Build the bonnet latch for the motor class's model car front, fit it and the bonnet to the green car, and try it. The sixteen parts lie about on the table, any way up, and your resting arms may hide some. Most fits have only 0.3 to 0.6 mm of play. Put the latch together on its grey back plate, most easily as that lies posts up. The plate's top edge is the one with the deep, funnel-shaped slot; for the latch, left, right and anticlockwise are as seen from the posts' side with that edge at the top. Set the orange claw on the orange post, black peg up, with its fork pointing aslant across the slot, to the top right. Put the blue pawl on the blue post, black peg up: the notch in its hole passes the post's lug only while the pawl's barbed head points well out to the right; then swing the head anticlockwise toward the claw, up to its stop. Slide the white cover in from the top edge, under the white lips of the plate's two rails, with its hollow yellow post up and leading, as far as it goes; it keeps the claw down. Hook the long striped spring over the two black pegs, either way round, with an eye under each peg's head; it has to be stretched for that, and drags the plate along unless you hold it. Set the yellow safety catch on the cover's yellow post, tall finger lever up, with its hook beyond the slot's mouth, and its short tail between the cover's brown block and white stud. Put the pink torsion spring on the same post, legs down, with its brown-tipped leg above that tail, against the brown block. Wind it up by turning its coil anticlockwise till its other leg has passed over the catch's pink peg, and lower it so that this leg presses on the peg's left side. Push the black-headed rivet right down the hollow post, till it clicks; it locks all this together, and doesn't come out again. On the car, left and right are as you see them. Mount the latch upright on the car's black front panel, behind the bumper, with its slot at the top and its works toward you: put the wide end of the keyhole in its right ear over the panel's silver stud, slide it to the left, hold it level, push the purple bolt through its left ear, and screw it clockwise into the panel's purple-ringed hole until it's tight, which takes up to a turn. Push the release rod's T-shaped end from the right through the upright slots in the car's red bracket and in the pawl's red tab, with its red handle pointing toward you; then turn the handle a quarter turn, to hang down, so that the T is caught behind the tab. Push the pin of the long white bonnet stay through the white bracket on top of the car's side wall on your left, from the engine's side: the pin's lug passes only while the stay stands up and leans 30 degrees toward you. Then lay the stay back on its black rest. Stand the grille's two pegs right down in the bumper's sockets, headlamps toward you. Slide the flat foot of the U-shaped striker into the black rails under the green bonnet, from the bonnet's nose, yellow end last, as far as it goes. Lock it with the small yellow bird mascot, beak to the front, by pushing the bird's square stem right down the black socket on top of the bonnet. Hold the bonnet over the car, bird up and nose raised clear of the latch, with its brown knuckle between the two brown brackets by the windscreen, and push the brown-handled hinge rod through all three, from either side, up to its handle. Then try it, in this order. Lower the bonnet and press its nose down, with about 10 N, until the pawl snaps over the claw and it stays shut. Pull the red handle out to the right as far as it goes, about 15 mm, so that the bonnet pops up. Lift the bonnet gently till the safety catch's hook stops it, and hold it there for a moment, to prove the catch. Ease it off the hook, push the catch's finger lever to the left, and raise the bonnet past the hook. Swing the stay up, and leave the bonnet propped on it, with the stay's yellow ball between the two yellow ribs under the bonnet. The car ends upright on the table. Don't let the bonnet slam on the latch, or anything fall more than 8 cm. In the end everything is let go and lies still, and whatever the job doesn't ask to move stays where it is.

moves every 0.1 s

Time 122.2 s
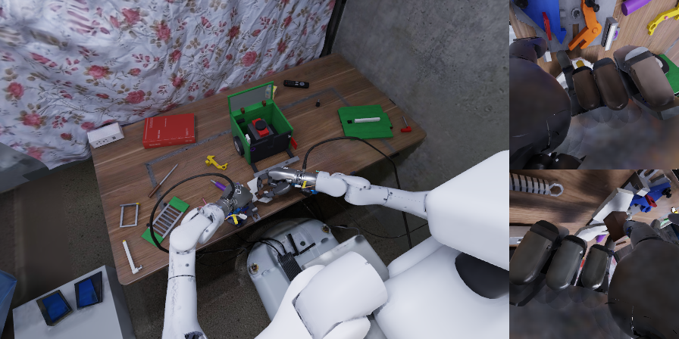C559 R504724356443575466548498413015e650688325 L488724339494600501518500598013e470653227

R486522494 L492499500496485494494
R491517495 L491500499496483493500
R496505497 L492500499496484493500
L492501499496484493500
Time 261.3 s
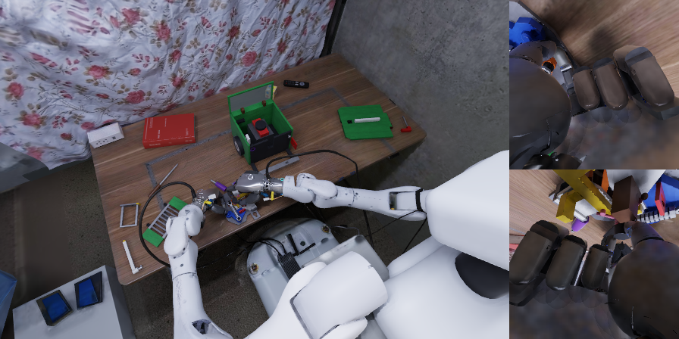C559 R479727351462593497571526434017e624690330 L470738346538591483457533584000e473662233

R501504500 L501506496
R501504500 L501506496
R501504500 L501506496
R501504500 L501506496
R501504500 L501506496
R501504500 L501506496
R501504500 L501506496
R501504500 L501506496
R501504500 L501506496
R501504500 L501506496
R501504500 L501506496
R501504500 L501506496
R501504500500500499514 L501506496
R501504500 L501506496
R501504500500500499496 L501506496
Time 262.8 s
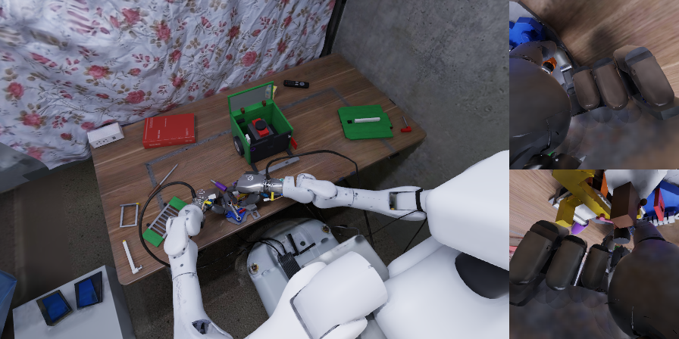C559 R479729351463593496571525434025e624690330 L469738346538591483457533584000e473662233

R499500500500500500489 L501506496
R499499500 L501506496
L501506496
L501506496
L501505496
R500499500500500500515 L501505496
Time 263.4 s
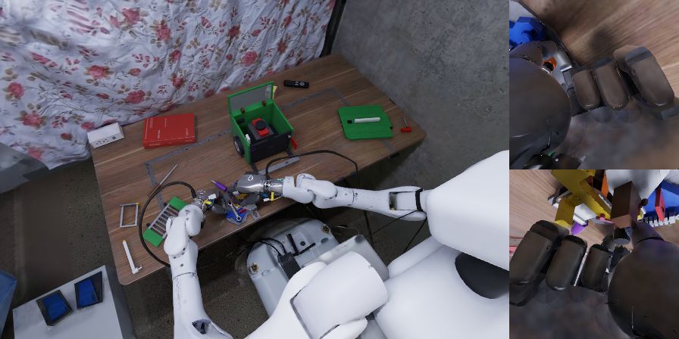C559 R479729351463593496571525434020e624690330 L470738346538591483457533584000e473662233

R500499500500500500515 L501505496
R499499500500500500506 L501505496
R499498501 L501505496
R499497501 L501505496
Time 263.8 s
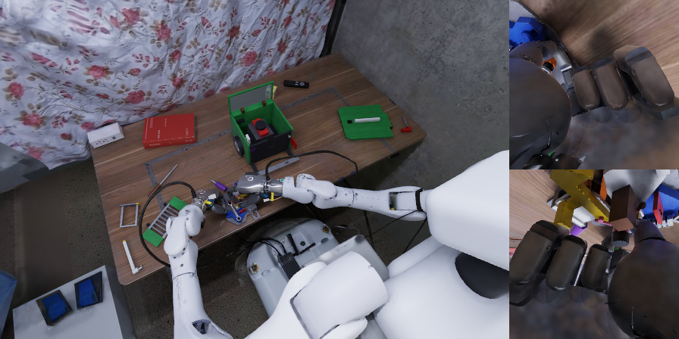C559 R480729350464593496571525434028e624690330 L470738346538591483457533584000e473662233

R499496501 L501505496
R499496501 L501505496
R498496501 L501505496
R505483503 L501505496
R511469504 L501505496
R507474503 L500505496
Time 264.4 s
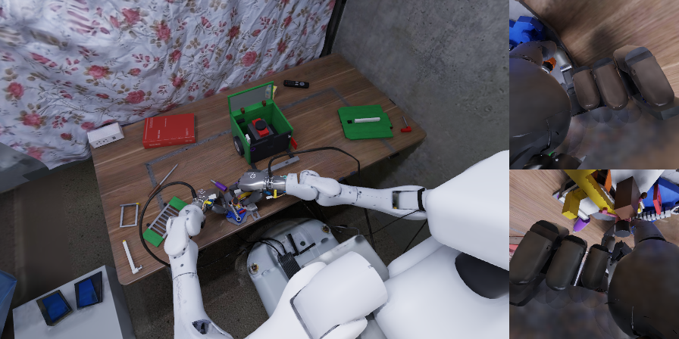C559 R482724351464593496572524434028e627690331 L470738346538591483457533584000e473662233

R516469510 L500490497
R531462517 L500475497498501501500
R530457521 L498473503502505504514
R524464518 L496480508505508506508
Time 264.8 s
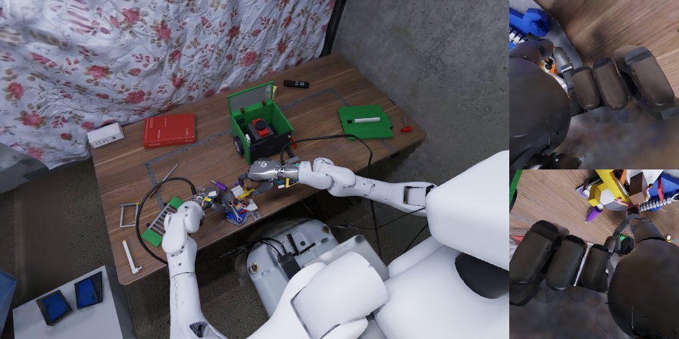C559 R491713355465593495572524435028e634689333 L470732345536591481459534585003e472660232

R523469516 L498487507504510506500
R516477512 L497490507503507504500
R506487507 L497491509504509506500
R501495502 L497491511506514508500
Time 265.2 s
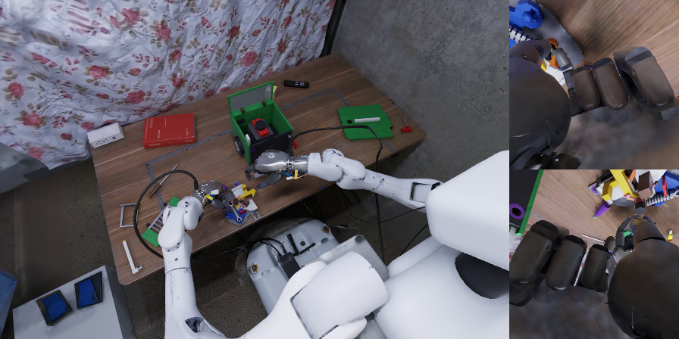C559 R498705359464593496571525434028e639688335 L470730347526595481467527591007e470658234

R500497501 L497488513507516509509
R500497501 L496489513506516510509
R500497501 L497490513506516510509
R500498501 L497491513507516509506
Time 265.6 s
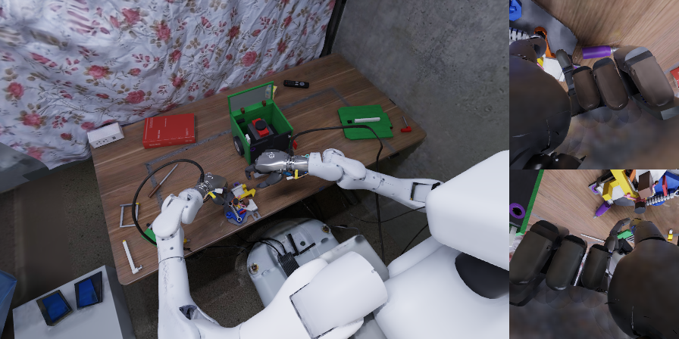C559 R498705359464593496571525434028e639688335 L469726351507599486490515598016e466656241

L496492512507516509508
L496493512506516510507
L496494513506516510508
L497494514507516509506
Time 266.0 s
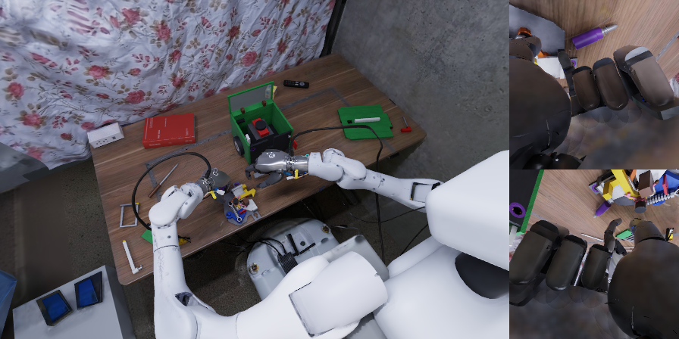C559 R498704359464593496571525434028e639688335 L468725354493600493509507599025e464655246

L499496514507516509508
L499497513506516509506
L499499513506516509505
L498499514507516509500
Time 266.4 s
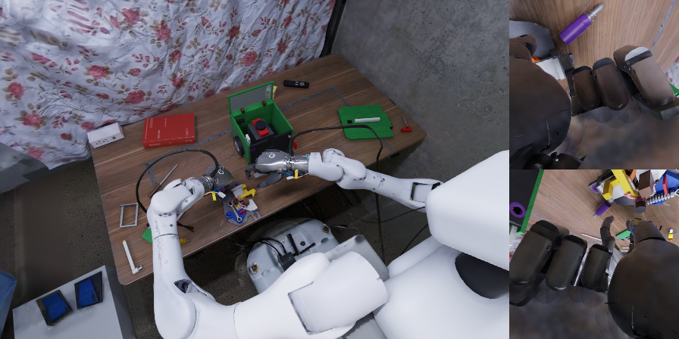C559 R498704359464593496571525434028e639688335 L467726359478597507534501594033e462655253

L499500513507516508500
L500502513506516508500
L500503512505515508500e493489511
L501502510505513507500e493488508
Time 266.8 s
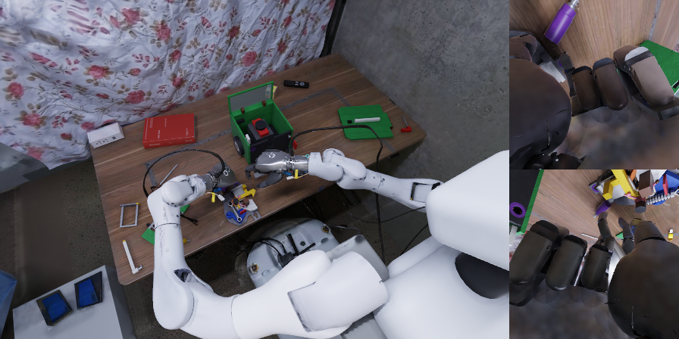C559 R498704359464593496571525434028e639688335 L467728363470593521553498585033e461653258

L498501507504511507500
L499502506503509506500
L499501508504509505500
L499501508504509505500
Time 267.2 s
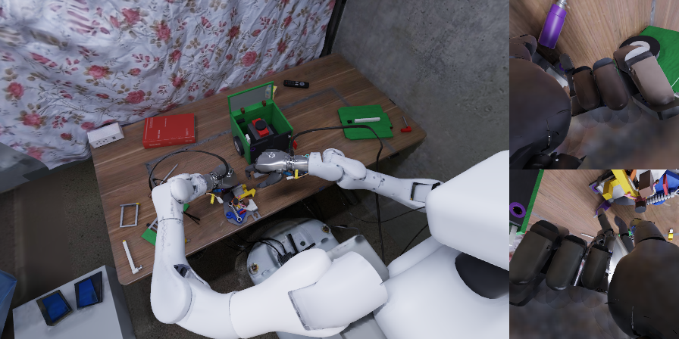C559 R498704359464593496571525434028e639688335 L467730365466590529563499577033e460651260

L499500506503507505500
L500498504501504502500
L500497502
L498497502
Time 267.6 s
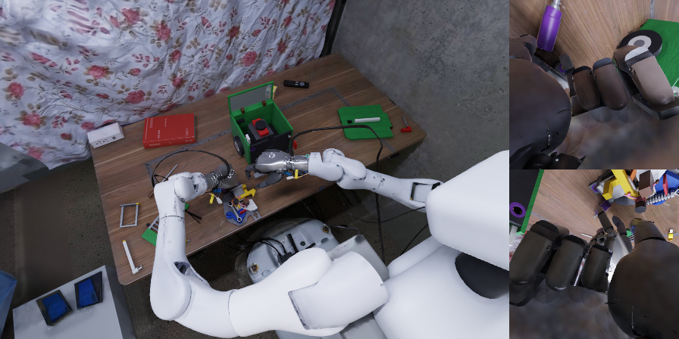C559 R498704359464593496571525434028e639688335 L466730367465588532568500573033e459651261

L500498501
L500498502
L500498502
L500497502
L501497502
L501497502
L501497502
L501497502
L501497502
L500498502
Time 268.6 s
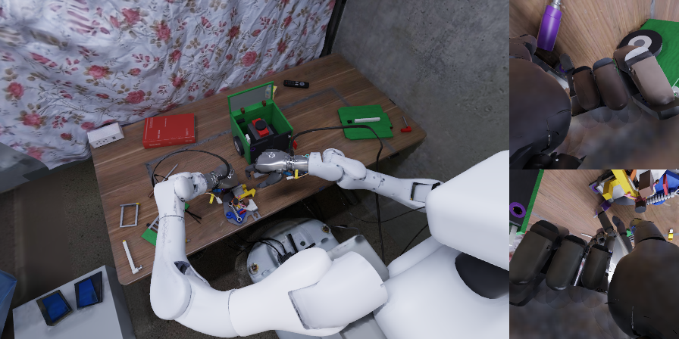C559 R498704359464593496571525434028e639688335 L466730367465588532568500573033e459651261

L500498501
hold
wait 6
L497506502
L495510503501499500500
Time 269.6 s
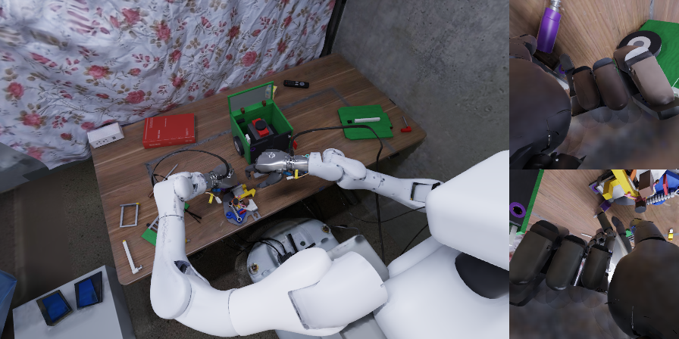C559 R498704359464593496571525434028e639688335 L465731367465588533568500573033e459651262

L496510504
L498509503500499500500
L499509503
L498507504
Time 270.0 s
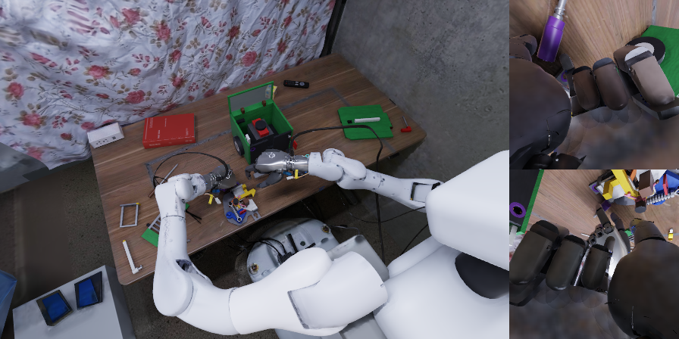C559 R498704359464593496571525434028e639688335 L464734368464588533567500574033e460652263

L498506503
L498506504
L499505503
L500502502
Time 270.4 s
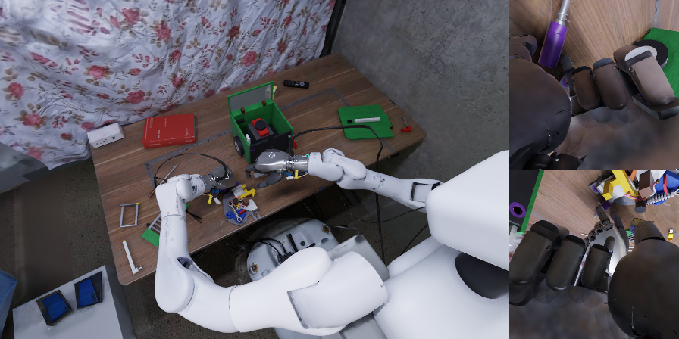C559 R498704359464593496571525434028e639688335 L463736369464588532567500574033e460653264

hold
L501500502500500500465
L501500501500500500465
L501501501500500500495
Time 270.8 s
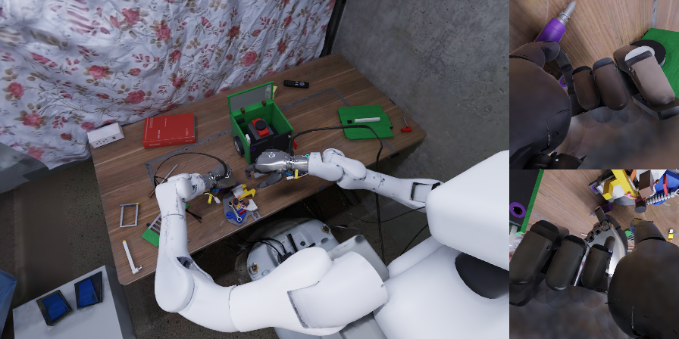C559 R498704359464593496571525434028e639688335 L463736370464587533567499574000e460653264

L501503499
L501502499
L501502499
L501502499
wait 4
L500501500500500500518
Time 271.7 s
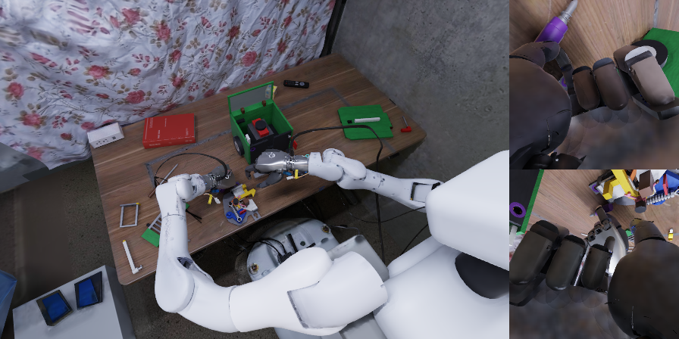C559 R498704359464593496571525434028e639688335 L463736369464588533567500574000e460653264

L500501500500500500518
L500502499500500500511
L499505496
L499506495
L499506495
L499506495
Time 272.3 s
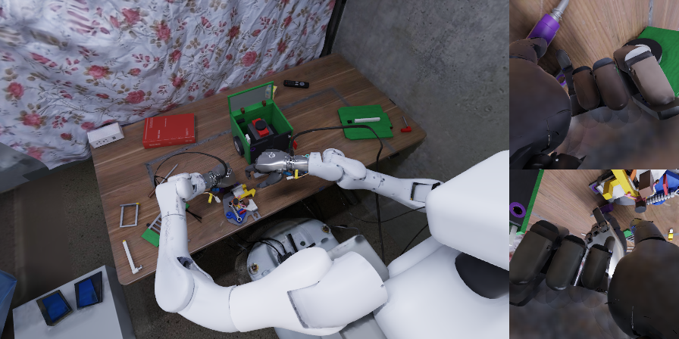C559 R498704359464593496571525434028e639688335 L464735371465587534567498574015e460653264

L499505495498500500520
L498505495498500501520
L497508493498499501509
L497510492497499501500
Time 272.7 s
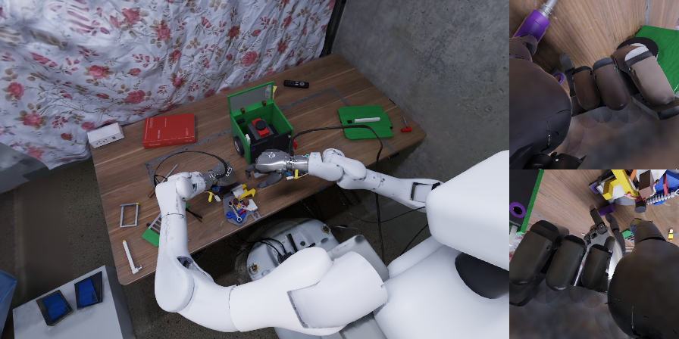C559 R498704359464593496571525434028e639688335 L464734372465587535567497574033e460653264

L497510491497499501500
L497510491497499501500
L497510491497500501500
L497510491497500501500
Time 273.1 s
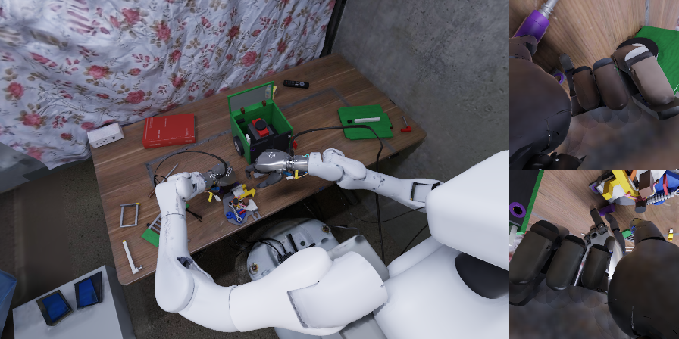C559 R498704359464593496571525434028e639688335 L464734372465587535567497574033e460653264

L500502489497500501500
L503495486497499501500
L506488486
L507482491
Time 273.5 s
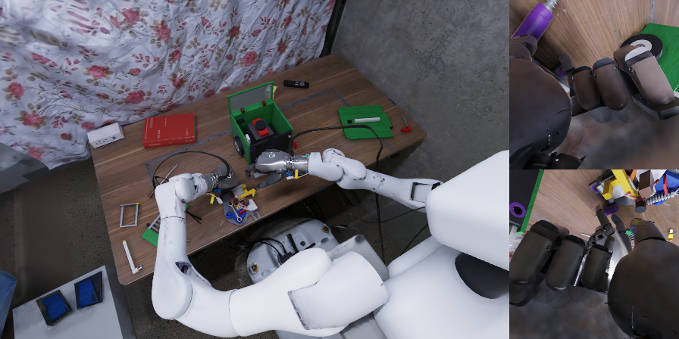C559 R498704359464593496571525434028e639688335 L466731367464588532566500575033e460651261

L503488496
L500496499
hold
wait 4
L498489493508500497500
